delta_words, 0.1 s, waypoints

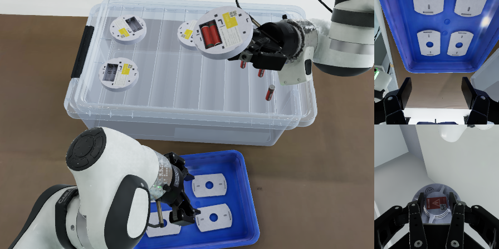R 59 455 414, -76 -44 -47, 57 -12 -81, 45. L 6 751 252, 45 89 10, -15 -3 99, 76. Camera 910, -1 87 50, 100 1 0

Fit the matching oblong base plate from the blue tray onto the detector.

R right 1 down 2 away 10 tipaway 0 close 40 L right 35 down 40 near 8 tipnear 2 tipright 1 open 1
